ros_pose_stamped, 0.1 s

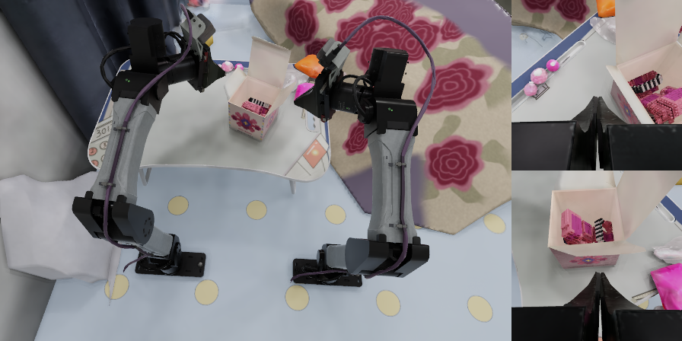R 308 -99 126, 45 85 -27, 88 -47 -1, 0. L 386 94 128, 64 -72 -26, -75 -66 0, 0. Camera -171 -14 638, 49 1 -87, 5 -100 2
right_pose: {position: {x: 0.3078, y: -0.0988, z: 0.1262}, orientation: {x: -0.685, y: -0.408, z: -0.517, w: 0.313}}
right_gripper: {position: 0.0000}
left_pose: {position: {x: 0.3861, y: 0.0940, z: 0.1284}, orientation: {x: 0.723, y: -0.329, z: 0.554, w: 0.249}}
left_gripper: {position: 0.0000}

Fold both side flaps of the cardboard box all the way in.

right_pose: {position: {x: 0.3188, y: -0.0750, z: 0.1301}, orientation: {x: -0.685, y: -0.409, z: -0.516, w: 0.313}}
left_pose: {position: {x: 0.3809, y: 0.0793, z: 0.1304}, orientation: {x: 0.726, y: -0.323, z: 0.553, w: 0.251}}
